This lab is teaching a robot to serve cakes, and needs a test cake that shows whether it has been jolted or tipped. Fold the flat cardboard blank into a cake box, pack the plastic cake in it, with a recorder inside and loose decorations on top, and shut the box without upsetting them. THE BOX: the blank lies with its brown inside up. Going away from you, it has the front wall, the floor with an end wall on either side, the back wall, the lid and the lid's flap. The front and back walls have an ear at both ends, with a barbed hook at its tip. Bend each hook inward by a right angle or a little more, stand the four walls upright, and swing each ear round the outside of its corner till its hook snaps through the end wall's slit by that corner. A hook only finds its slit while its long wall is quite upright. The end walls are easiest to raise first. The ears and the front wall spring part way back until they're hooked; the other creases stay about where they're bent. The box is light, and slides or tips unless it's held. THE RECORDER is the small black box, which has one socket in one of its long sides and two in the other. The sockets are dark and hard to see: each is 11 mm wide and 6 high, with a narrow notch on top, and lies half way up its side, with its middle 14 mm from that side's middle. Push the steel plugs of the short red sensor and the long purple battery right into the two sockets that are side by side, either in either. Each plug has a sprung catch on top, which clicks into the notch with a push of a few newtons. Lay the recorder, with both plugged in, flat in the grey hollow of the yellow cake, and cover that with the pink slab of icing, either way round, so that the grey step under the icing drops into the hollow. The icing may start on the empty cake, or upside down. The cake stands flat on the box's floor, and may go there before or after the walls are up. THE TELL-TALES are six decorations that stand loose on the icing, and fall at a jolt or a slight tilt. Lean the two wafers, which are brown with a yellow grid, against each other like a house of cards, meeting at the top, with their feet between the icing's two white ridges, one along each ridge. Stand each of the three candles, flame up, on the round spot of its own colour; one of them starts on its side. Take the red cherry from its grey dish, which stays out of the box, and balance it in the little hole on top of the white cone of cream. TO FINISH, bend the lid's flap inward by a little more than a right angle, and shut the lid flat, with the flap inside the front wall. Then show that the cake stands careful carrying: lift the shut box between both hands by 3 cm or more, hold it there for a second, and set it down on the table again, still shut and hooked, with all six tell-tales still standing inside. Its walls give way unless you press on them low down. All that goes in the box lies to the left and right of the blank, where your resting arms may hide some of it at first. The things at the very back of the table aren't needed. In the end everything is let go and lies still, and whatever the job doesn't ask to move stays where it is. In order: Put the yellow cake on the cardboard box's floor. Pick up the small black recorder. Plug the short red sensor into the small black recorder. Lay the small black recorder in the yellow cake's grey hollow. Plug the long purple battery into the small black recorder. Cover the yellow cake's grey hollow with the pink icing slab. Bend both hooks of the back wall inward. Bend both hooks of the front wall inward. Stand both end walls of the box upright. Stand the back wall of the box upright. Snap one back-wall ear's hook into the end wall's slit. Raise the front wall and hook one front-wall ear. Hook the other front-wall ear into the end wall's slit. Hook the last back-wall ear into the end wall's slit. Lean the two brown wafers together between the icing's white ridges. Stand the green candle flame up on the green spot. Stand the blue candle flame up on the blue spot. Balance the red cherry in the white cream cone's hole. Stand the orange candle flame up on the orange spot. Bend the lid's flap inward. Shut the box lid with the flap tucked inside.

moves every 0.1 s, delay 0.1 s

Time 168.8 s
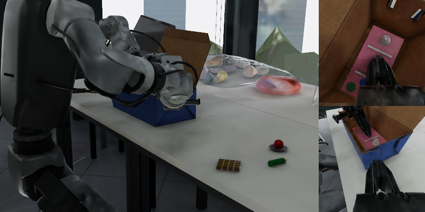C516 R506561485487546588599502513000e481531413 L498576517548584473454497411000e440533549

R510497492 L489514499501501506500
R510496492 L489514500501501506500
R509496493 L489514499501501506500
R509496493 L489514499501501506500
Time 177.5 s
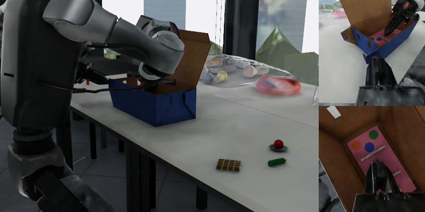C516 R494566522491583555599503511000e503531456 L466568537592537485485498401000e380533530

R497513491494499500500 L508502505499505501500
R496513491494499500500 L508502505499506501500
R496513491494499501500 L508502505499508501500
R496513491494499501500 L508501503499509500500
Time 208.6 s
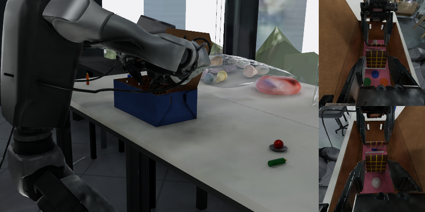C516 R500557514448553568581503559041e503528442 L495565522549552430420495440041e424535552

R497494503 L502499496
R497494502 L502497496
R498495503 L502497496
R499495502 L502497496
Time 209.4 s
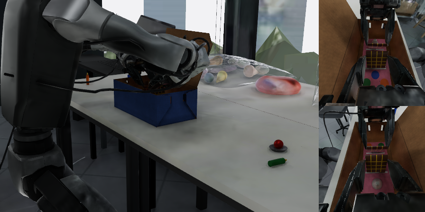C516 R500557514448552567580503560041e503528442 L495566522549552430420495440041e425536552

R500496502 L501497498
R500496502 L501497498
R500496501 L501497498
R500497501 L501497499
R500497501 L501497499
R500497501 L501497498
R500497501 L501497499
R500497501 L501497498
R500497501 L501497498
R500497501 L501497499
R500497501 L500498498
R500498501 L500498498
R500498501 L501497498
R500498501 L500498499
R500498501 L501498499
R500498501 L501498499
R500498501 L501498499
R499501502 L501501498
R499504504500500499490 L502504497501501500490
R499507504 L502507497
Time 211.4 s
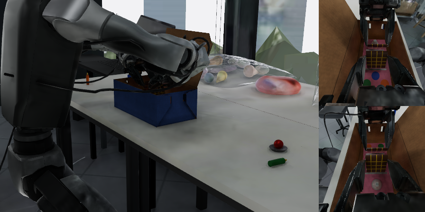C516 R499557515448551568580502560041e503528443 L495566521549552430419496441041e425536552

R500508502 L501506498
R500508501 L501504499
R500508500 L501505499
R500509499 L500505499
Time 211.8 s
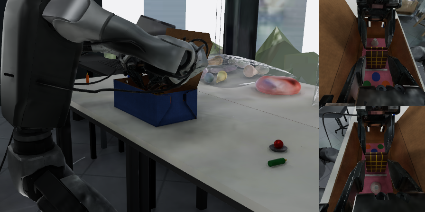C516 R499558516448552568580501560041e503529444 L496568521548553430419496441041e426537551

R501509498 L500505499
R500507499498500499490 L500503499502500500490
R500505499497500498490 L500502499503500501490
R499504499496500498490 L500501499503500502490
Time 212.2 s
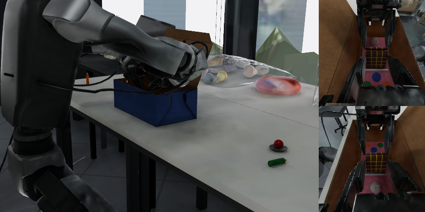C516 R499559516449552568580501560041e503530444 L496569521549553431419497441041e426537551

R498503499496499498490 L499501499503500503490
R499503499495500498490 L499501500503500503490
R499503499495500497490 L499501499504500502490
R499503499496500497490 L500500499504500502490
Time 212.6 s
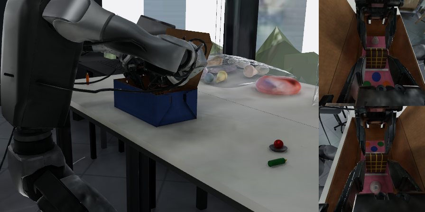C516 R499560516450556566580501560041e504529445 L496569521547557433419497441041e427536551

R499502499496500498490 L500500498503500503490
R499502499
R499502499
R499502499
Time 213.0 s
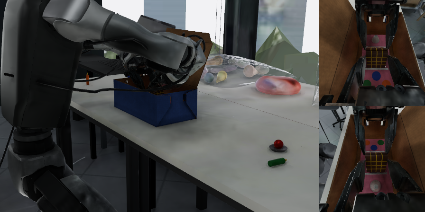C516 R499560517451560564580502560041e504528445 L496569521546560435420497440041e427536552

R499502499
R499502499
R499501499
R499502499
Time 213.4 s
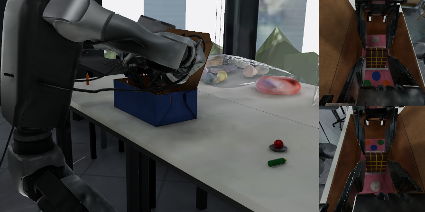C516 R499560516451560564580502560041e504528445 L496569521546561435420497440041e427536552

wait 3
R499501500500499500514 L500500500500501499514
R499501500500499500514 L500500500500501499514
R500500500500500499510 L500500501500500499509
L500501503
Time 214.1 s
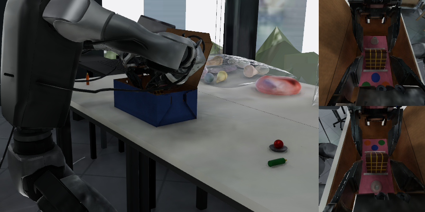C516 R499560516451560564580502560053e504528445 L496569520545560434419497442053e427536551

L500501503
R502501499 L500501503
R502501499 L500501503
L500501503
L500500502
L500500502
L500500503
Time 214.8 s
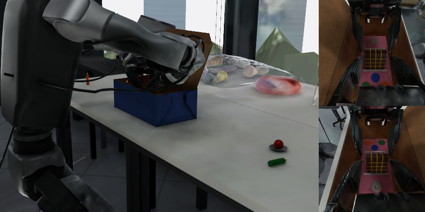C516 R498560516451560563580501560054e504528445 L496569520545560434419497442053e427536551

R502496497 L498497506
R504492494 L496493509
R505487492 L495488511
R504484492 L494486510
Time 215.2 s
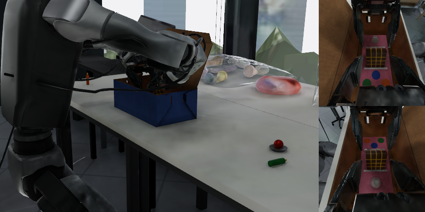C516 R500559515452561563580501560054e504526444 L495568521546561435419498441053e426535552

R506480490 L492481513
R507477488 L491477515
R509473485 L490472518
R510470483 L489470519
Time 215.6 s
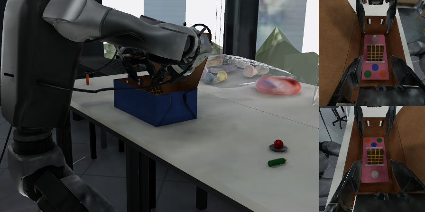C516 R503553510452561563580501559054e504523440 L492562526546561435419497441053e424531554

R506479489 L492479513
R501489497 L497489506
R498496501 L500495502
R499498501 L500497503
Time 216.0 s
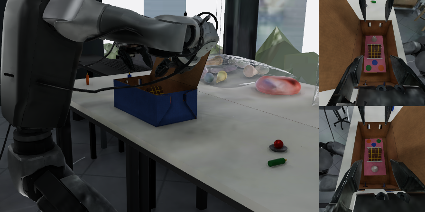C516 R505547507452561563580501560054e504519437 L490556529545560435419497441053e421528555

R500497501 L500497503
R500498501 L500497503
R500498501 L500498503
R500498501 L501498503
R500498501 L501498503
R500498501 L500498503
R500498501 L500498503
L500498503
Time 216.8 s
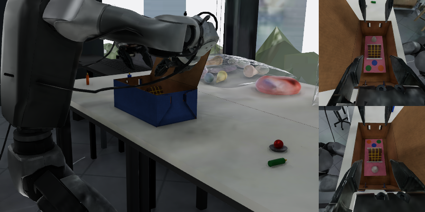C516 R505547507452560563580501560054e504519437 L489556529545560434419497442053e421527555

L500498503
L500498503
L501499503
L500499503
L501499503
L501499502
L501499502
L500499502
L500499502
L500499502
L500499502
L500499502
L500499502
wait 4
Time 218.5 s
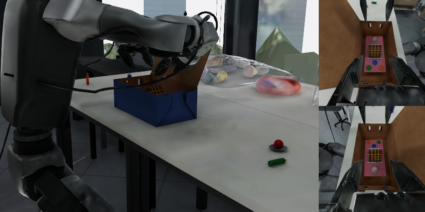C516 R505546507451560564580501560054e504519437 L489555530546560435419497441053e421527556

R507503488499507500500 L499500509500492502500
R514506477497514501500 L498499517500484503500
R517508469496519501500 L496498521500480503500
R516506470496519501500 L496497520499479503500
R517506469497520501500 L497498522499479503500
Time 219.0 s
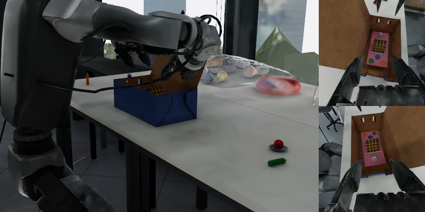C516 R510549499463563569589504545054e501517430 L488556536555562444432495427053e416526556

R517506469497520501500 L497498523499478503500
R518507469497520501494 L496499525500478502495
R518506469497520501494 L495500526500478503495
R519507468497521501494 L496500527500478502500
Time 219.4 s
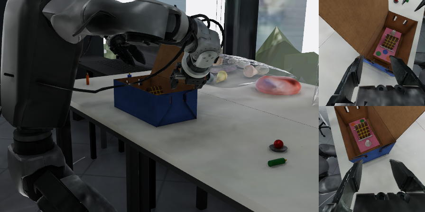C516 R516552487480566572598507520050e495511422 L486556545565565461455492411051e411524555

R519507467497521501500 L496500528499478503500
R519508466496521501500 L495502530499478503500
R520509465496522502500 L494502531499478503500
R520510464496522502494 L493504533500477503494
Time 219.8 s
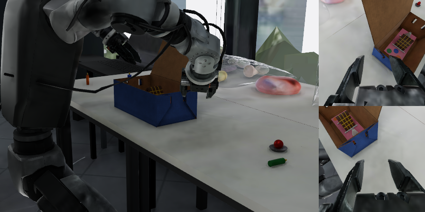C516 R523554476498569572600509495046e490506418 L484557555571567478480490403049e408524555

R522510462496523502494 L493504533500477503494
R522510461495523501495 L493505533499477503495
R522511460494523501500 L493506532499477503500
R522511459494523501500 L492507532499477504500
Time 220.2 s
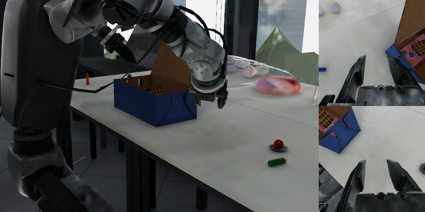C516 R530557465515572568595510469040e488502417 L481558566572570498508489401043e407525554

R522511457494523501500 L491508531499477504500
R522511456494523502495 L491508531499477504500
R521511455494523502495 L492508531499477503500
R521511454493524502500 L492508531499477503494
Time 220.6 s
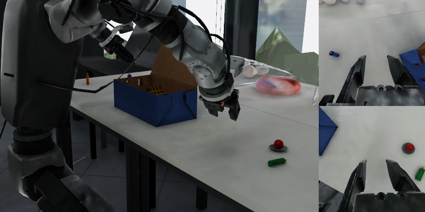C516 R537559453530575559584509446036e487502417 L478561577566573517535490407042e409527554

R519512454493524502500 L491509531499477503494
R519512455493524502500 L491509530499477504500
R518512454493524502500 L491510529499477504500e516512498
R517512455493523503500 L492511527499478504500e517511498
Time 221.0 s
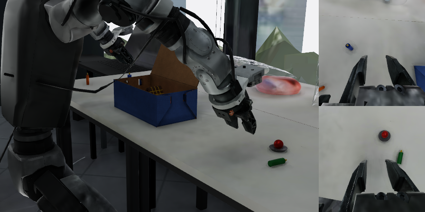C516 R544562441543578545566507425035e488503417 L476564587556575534560490421037e412530554

R516509458494520502500 L491510525500480504500
R512507466495515502500 L491507521502485504500
R506503477496509501500 L493506519501485503500
R501501485497505500500 L495506518501485503500
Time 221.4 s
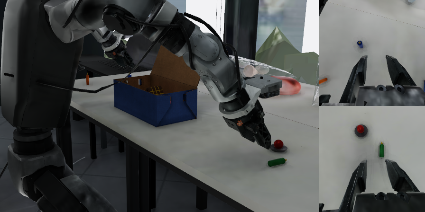C516 R550565432549581533550505413035e489506417 L473568594545578543576492436037e417533553

R500500489497502500500 L496506516501486503500
R500500490497501500500 L496504512502491503500
R499500490497501500500 L497503510502492502500
R499501490497501500500 L498503509501493502500
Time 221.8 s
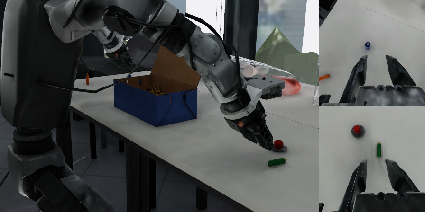C516 R550565431550581532548505412035e489506417 L472569598537579549585493448037e420534553

R499501491497501500500 L498504509501492502500
R499501490496501500500 L498504509502492503500
R499501490496501500500 L498504508502493503500
R498501491497501500500 L498503508502494502500
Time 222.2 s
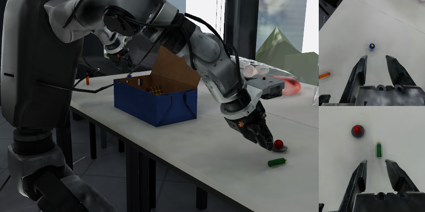C516 R550565431550581532548505412035e489506417 L471571601531580552590494456037e423534553

R498501492 L499502506502496502500
R498501491497501500500 L501500503
R499500490497501500500 L501499502
R499500490497501500500
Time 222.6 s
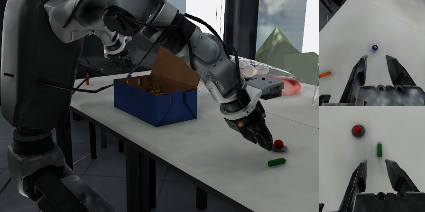C516 R550565431550581532548505412035e489506417 L470572602528580553592494461037e424534553

R499500489497501500500
R499500489497501500500
R499500489497501500500
R499500489496502500500 L502499500
R499501488496502500500 L502499500
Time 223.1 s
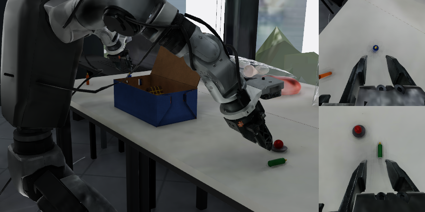C516 R550565432550580532548505413035e489506417 L470572603527580554592496461037e424534553

R499501489496501500500 L502498500
R499500489497501501500 L501499500
R499500489497501501500
R499500489497502500500
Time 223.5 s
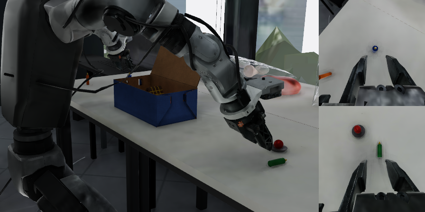C516 R550565431550581532548505412035e489506417 L470571603527580554592496460037e424534553

R499500490497501500500
R499501491497501500500
R499500490497501500500
R499500490496501500500
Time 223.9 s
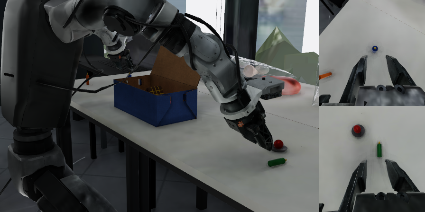C516 R550565431550581532548505412035e489506417 L470571603527580554592496460037e424534553

R499500490497501500500
R499500490497501500500
R499500490497501500500
R499500490496501500500
R499500490496501500500
R499501491497501500500
R499501492
R499501492
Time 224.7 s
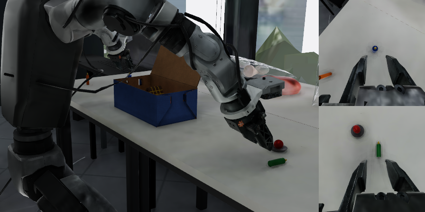C516 R550565431550581531547505412035e489506417 L470571603527580554592496460037e424534553

R499501492
R499501492
R499501492
R499501492
